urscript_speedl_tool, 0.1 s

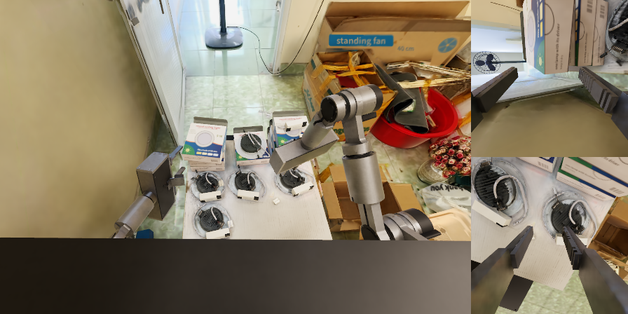R 159 610 339, -6 99 13, 90 0 43, 35. L -174 582 362, 22 42 88, -4 91 -42, 71. Base. Head 0 57. Camera 740, -1 84 54, 100 1 0

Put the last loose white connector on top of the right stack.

speedl(in_tool([-0.127, -0.138, 0.146, 0.05, 0.00, -0.30]), a=5) # right
rq_move(156) # right
speedl(in_tool([0.000, 0.000, 0.000, 0.00, 0.00, 0.00]), a=5) # left
rq_move(62) # left
set_base([0.000, 0.000, 0.00])
set_head([0.00, 0.00])
